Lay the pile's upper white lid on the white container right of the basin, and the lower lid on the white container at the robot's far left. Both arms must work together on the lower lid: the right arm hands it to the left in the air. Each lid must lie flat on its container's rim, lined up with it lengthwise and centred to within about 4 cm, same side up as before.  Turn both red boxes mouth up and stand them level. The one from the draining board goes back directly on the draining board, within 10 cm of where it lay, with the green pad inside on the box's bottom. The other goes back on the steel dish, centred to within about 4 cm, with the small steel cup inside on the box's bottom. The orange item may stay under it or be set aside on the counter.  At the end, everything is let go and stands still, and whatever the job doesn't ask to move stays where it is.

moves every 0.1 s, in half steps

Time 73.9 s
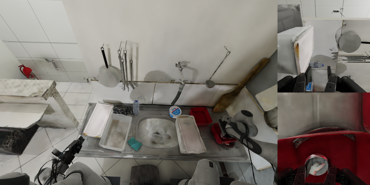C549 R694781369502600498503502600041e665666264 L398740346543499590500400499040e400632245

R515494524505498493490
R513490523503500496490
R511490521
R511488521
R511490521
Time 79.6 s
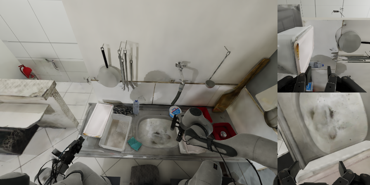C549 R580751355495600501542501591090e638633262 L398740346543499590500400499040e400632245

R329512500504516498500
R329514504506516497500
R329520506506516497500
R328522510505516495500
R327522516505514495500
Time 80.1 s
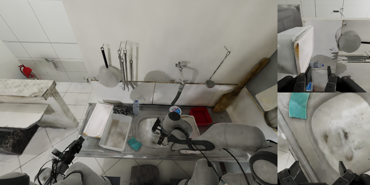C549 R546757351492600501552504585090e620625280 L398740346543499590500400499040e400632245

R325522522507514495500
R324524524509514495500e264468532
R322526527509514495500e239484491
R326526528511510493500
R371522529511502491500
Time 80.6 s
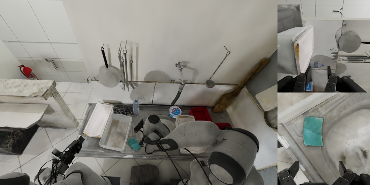C549 R514762350490599502563505577090e583620285 L398740346543499590500400499040e400632245

R364524523511500491500e295534441
R404514520507498495500e361530455
R432500517506494497500
R461492513502492498500
R477486509498492500500
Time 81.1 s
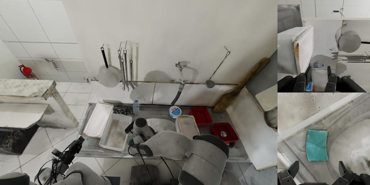C549 R502767352495600508566498575090e559624278 L398740346543499590500400499040e400632245

R482482502496492502500
R481480496495492505500
R483482492494492503500
R487486490494494503500
R491490489
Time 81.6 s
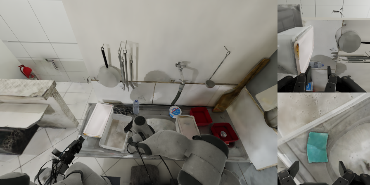C549 R500765353494600506563499578090e559624278 L398740346543499590500400499040e400632245

R495494491
R499498492
R501500496
R504502498
R504504498
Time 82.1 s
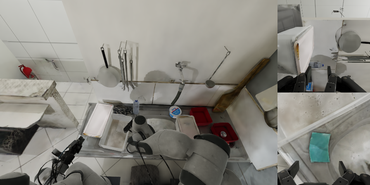C549 R499764352493600505563500578090e560624278 L398740346543499590500400499040e400632245

R504504498
R504504499
R504504499
hold
hold
hold
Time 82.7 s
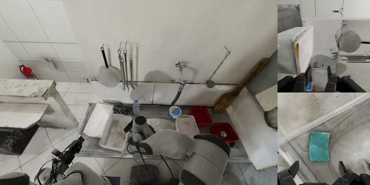C549 R500765352494600505563500578090e560624278 L398740346543499590500400499040e400632245

hold
hold
R482554502
R466610502
R471646510
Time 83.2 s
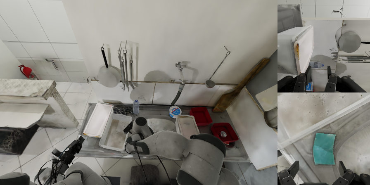C549 R496770350489599502563505578090e556626279 L398740346543499590500400499040e400632245

R483666522507500489500
R492638529506500487500
R492598529507500491500e412570525
R489562528505500495500e444548523
R487540522
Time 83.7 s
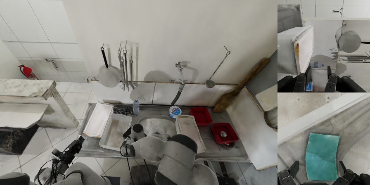C549 R496789351493600505563501578090e539637282 L398740346543499590500400499040e400632245

R488530520
R490530517
R492528515
R494524513
R496522513
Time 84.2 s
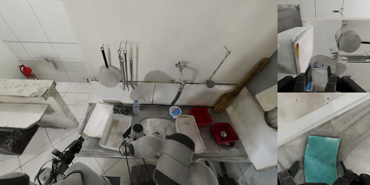C549 R495791352492600504563502578090e538639284 L398740346543499590500400499040e400632245

R495518511
R495518511
R495518511
R497516510
R499512508
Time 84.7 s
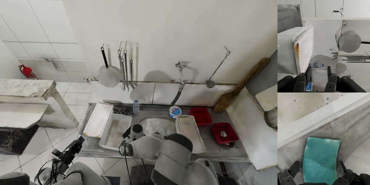C549 R494793353493600505563501578090e536640284 L398740346543499590500400499040e400632245

R499508506
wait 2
R500494498
R499494496
R501496496
R501496496
R501496496
R501496496
R501496496
R501496496
R501496496
R501496496
R501496496
R501496496
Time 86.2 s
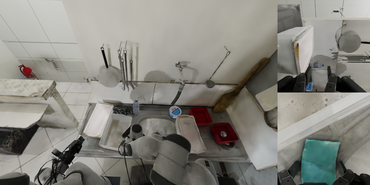C549 R494794353493600506563500578090e535641284 L398740346543499590500400499040e400632245

R501498496
R504498498
hold
hold
hold
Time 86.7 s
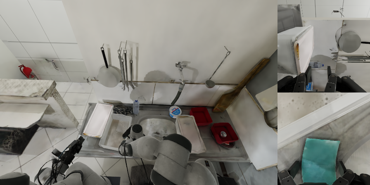C549 R494793353493600505563500578090e536641284 L398740346543499590500400499040e400632245

hold
hold
R500500500500500500460
R500500500500500500460
R500500500500500500460
R502504502500500498460
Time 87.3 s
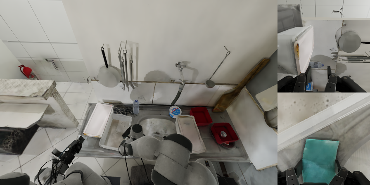C549 R494793353492600505563501578074e536640284 L398740346543499590500400499040e400632245

R504506501500500498460
R502506502500500498460
R502506502500500498460
R502506502
R502506502
R502506502
R502506502
R512468502
R525430503
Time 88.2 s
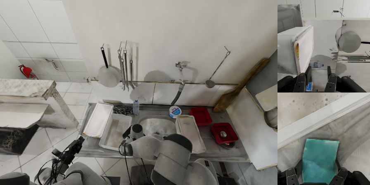C549 R495792354494600506562499578073e537639283 L398740346543499590500400499040e400632245

R551398502500506498490
R569374491498512502490
R604370479495522507490
R633378467491530509490
R652392456489534511490
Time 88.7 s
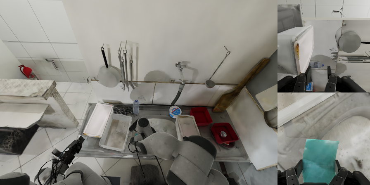C549 R514772361500599513569490572073e554628279 L398740346543499590500400499040e400632245

R656404444486536516490e868428568
R658412440484538518490e887462547
R669402450488542520490e891494501
R682386473495548523490e876520444
R687372492501550524490e845542388
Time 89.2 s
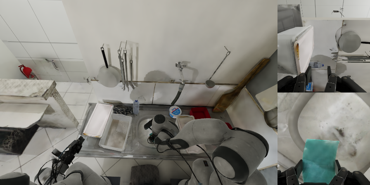C549 R545764356505600505582493557073e596620284 L398740346543499590500400499040e400632245

R680378505507548523490e785558351
R668394509509544521490
R661422512508542515490
R660444518507540509490
R663462528507538505490
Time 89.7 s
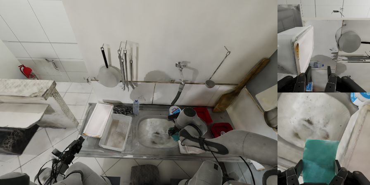C549 R580750359499600506595499531073e629628263 L398740346543499590500400499040e400632245

R668472535504536503490
R672478553504532501490
R674478569504530499490e493496495
R671482589504524498490e482484537
R669486606503520496490
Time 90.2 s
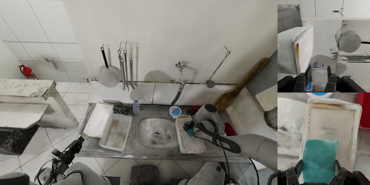C549 R611748368497600508599502511073e632630258 L398740346543499590500400499040e400632245

R655492627501514496490
R642494647501508496490
R632492665501504492490
R627488673503502490490e498514656
R623488676503500492490
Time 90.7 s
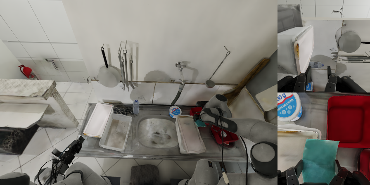C549 R637750392498600508600501506073e633631280 L398740346543499590500400499040e400632245

R620492670
R611534647
R603580630
R570586590499498508490
R538572558499498510490
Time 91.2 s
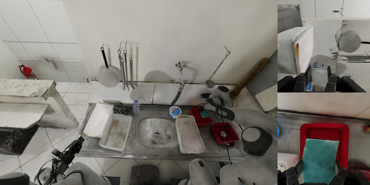C549 R655756414502600509600498506073e640641298 L398740346543499590500400499040e400632245

R516542534499498508490
R509514525
R508498519
R506494517
R504498514
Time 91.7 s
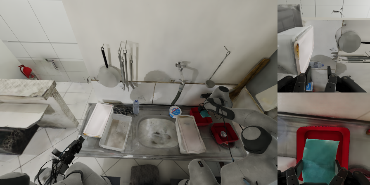C549 R656759417500600508600500506073e644647301 L398740346543499590500400499040e400632245

R503502508
R501506504
R500506500
hold
hold
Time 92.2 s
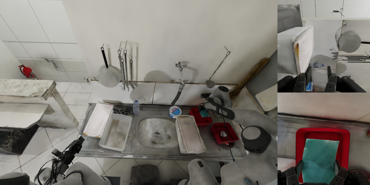C549 R657760417499600508600501506073e645648301 L398740346543499590500400499040e400632245

hold
R500496498
R500496498
R500496498
R501498496
R501498496
R501498496
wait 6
R499546494
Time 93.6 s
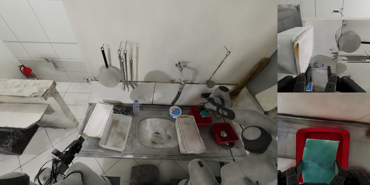C549 R657759417499600509600501507073e645649302 L398740346543499590500400499040e400632245

R499588492500502498490
R499616496
R497628506502506502490
R492616515504506503490
R493598521504506503490
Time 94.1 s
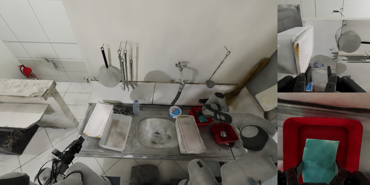C549 R657777414499600506600500508073e648654304 L398740346543499590500400499040e400632245

R497578525506506501490
R501566526506506499490
R504544528504506499490
R503530526504506499490e508532517
R506518528504506499490e508524513
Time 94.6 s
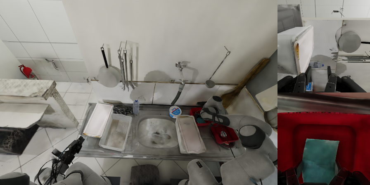C549 R656786414499600507600501508073e650659307 L398740346543499590500400499040e400632245

R505512526504506499490
R503510524504506499490
R501510522504506499490
R498510518504506499490
R498508514
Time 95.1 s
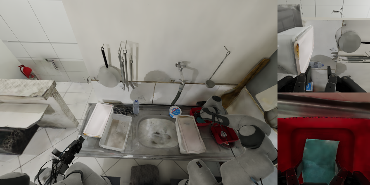C549 R656787416499600508600500506073e651661308 L398740346543499590500400499040e400632245

R501506508
R502504504
R504500499
hold
hold
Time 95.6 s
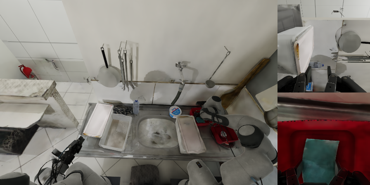C549 R657787417499600509600500505073e651662308 L398740346543499590500400499040e400632245

hold
hold
hold
hold
R501498496
R501498496
R501498496
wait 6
R498500496498500500514
R498500498498500500507
R498500498498500502507
hold
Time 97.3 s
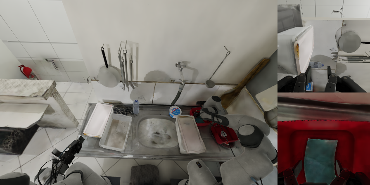C549 R657787417500600509600500505080e651662308 L398740346543499590500400499040e400632245

hold
hold
hold
hold
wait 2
R498458500
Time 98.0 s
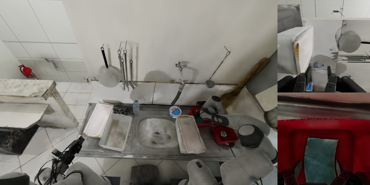C549 R657787416500600508600500505080e651661308 L398740346543499590500400499040e400632245

R500418502
R500380502
R504360499
R504356487
R503362475
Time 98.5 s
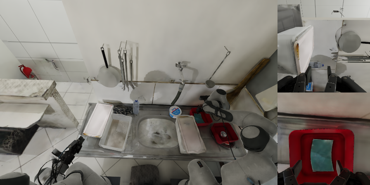C549 R657766418499600509600501503080e647652302 L398740346543499590500400499040e400632245

R510374434
R515384399e470414391
R525398362e461410366
R530410339
R522446374
